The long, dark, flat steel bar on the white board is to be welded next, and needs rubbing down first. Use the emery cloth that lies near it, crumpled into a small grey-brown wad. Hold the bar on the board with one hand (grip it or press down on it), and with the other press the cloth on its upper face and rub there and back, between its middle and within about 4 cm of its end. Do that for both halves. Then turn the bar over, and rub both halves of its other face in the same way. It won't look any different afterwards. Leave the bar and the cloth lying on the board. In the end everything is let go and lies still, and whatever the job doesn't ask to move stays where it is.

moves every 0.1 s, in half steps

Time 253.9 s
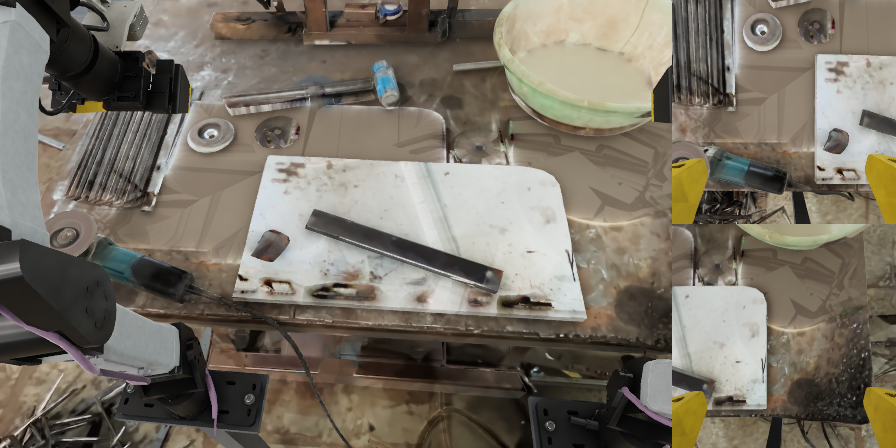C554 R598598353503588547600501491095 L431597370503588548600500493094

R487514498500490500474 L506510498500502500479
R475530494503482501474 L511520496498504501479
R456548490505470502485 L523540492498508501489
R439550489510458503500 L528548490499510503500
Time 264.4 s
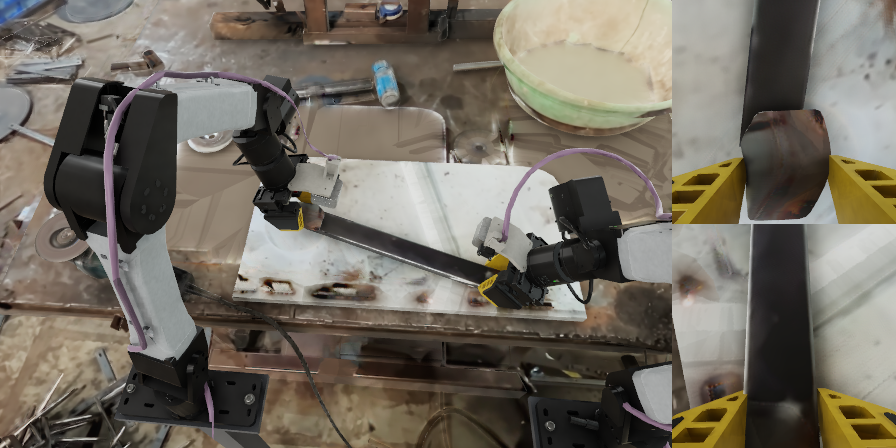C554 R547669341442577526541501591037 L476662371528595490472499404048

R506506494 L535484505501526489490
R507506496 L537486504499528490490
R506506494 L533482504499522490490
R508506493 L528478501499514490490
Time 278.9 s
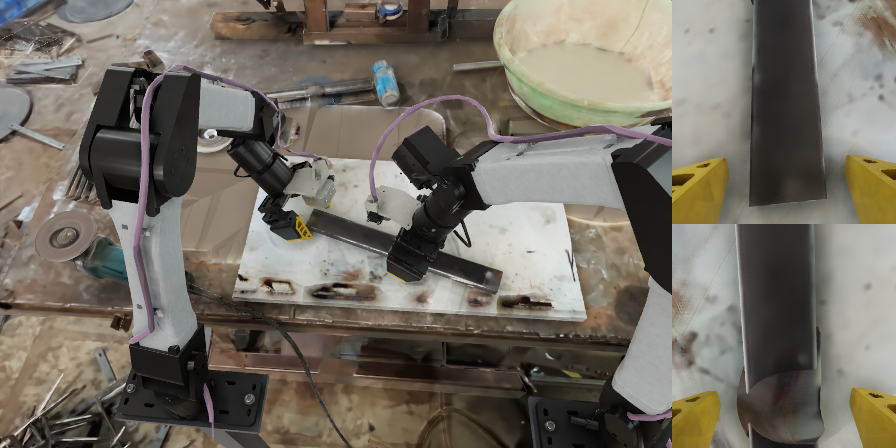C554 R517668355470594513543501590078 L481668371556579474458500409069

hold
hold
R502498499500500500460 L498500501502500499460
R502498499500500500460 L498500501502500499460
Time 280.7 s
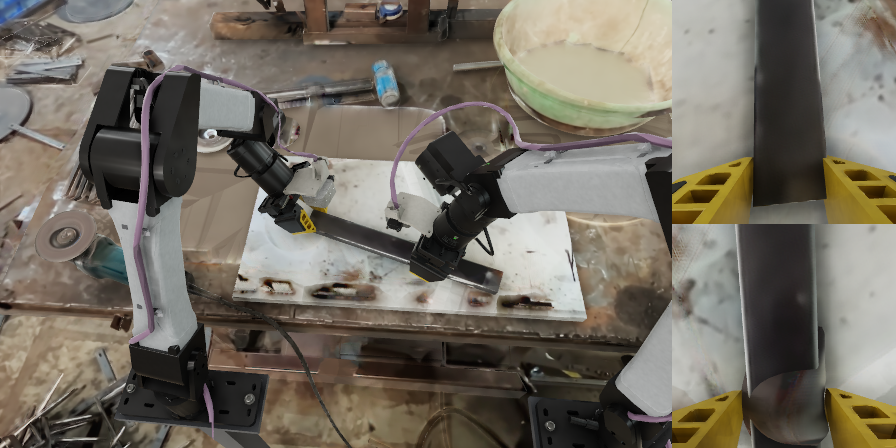C554 R526668351469594513543502590048 L481668371556579474458500409038

R615540422483498481490
R604540426483498481490
R604538426483498481490
R604536422481496481490
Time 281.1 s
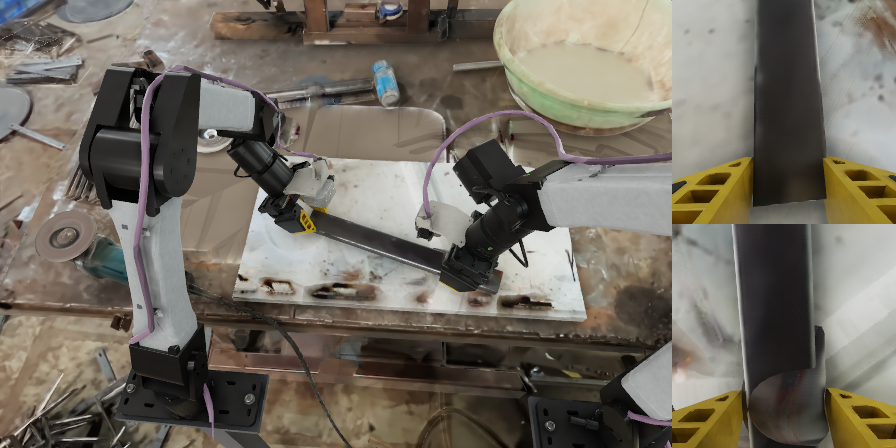C554 R537668346470594514544501590048 L481668371556579474458500409038

R593536426481498481490
R589534427482496483490
R582532430482496485490
R577530434483496487490
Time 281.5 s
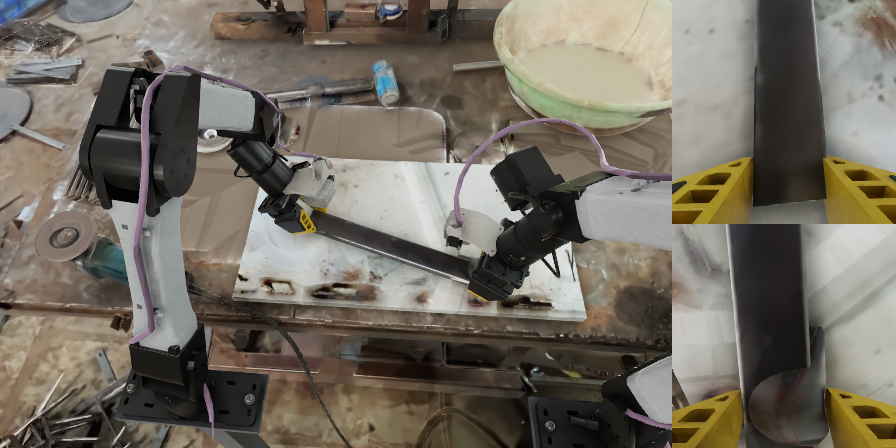C554 R547668342470594515545500589048 L481668371556579474458500409038

R563528438483496487490
R519520464489492493490
R485514488493492498490
R482514491494494500490
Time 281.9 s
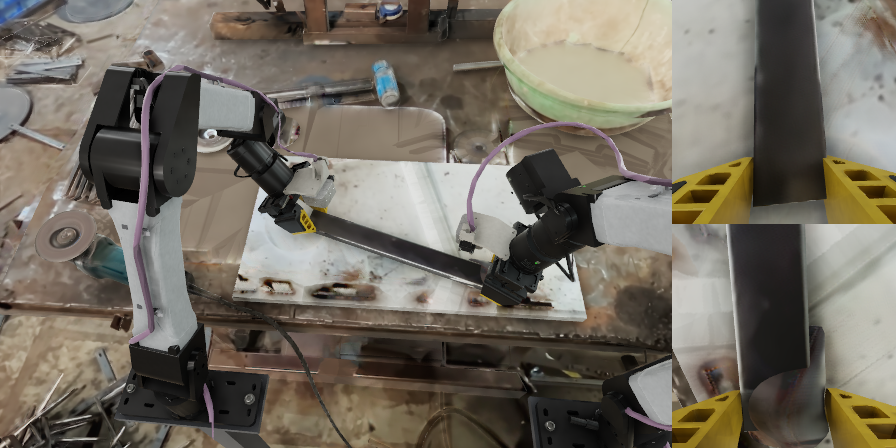C554 R549668341471595514543500590048 L481668371556579474458500409038

R460514505494496500490
R442512516
R434512523496500501490
R432512530
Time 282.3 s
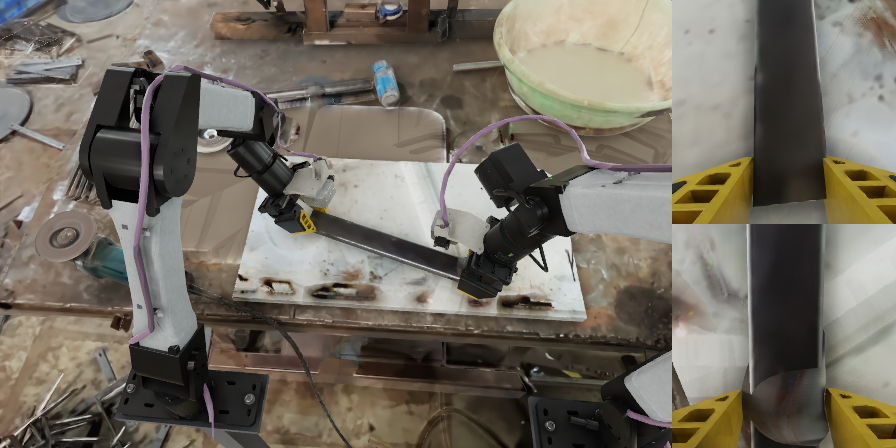C554 R540668344469594512539501592048 L481668371556579474458500409038

R433512532497506499490
R431514534497508497490
R429514535499508496490
R431516534498508494490
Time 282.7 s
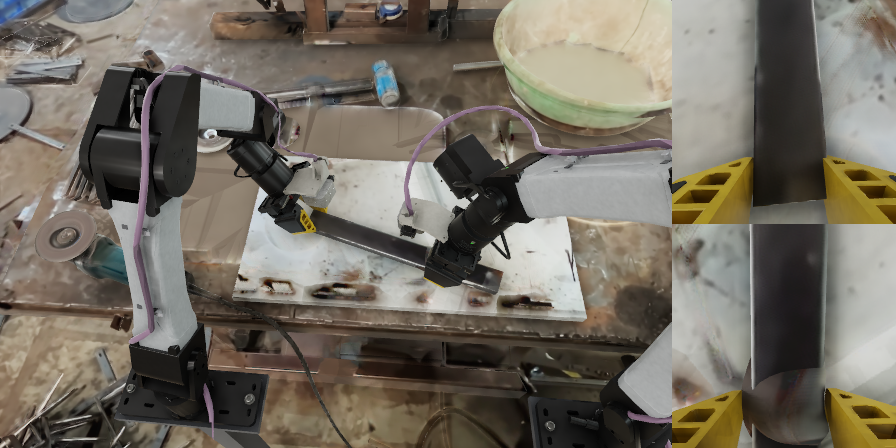C554 R527668349468594511538502592048 L481668371556579474458500409038

R439516532498508494490
R441516531498508494490
R443516530496508495490
R451516523496508495490
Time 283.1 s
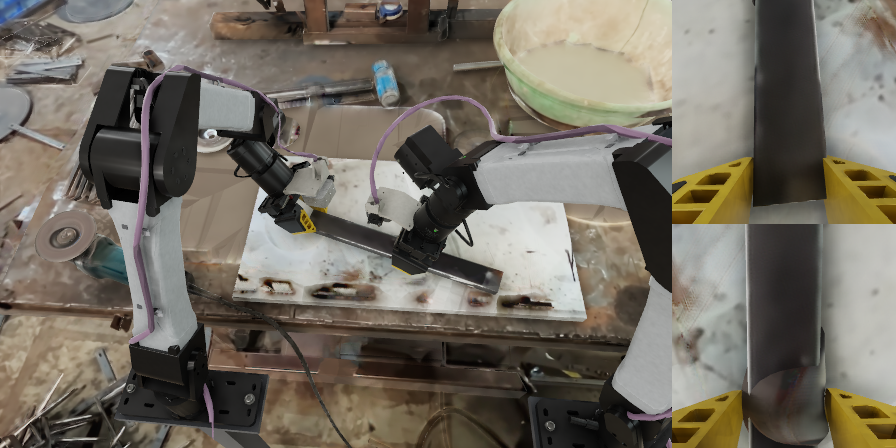C554 R516668355467594512539502592048 L481668371556579474458500409038

R463516517496508493490
R513526487491508486490
R549536464487508479490
R567542454483508476490
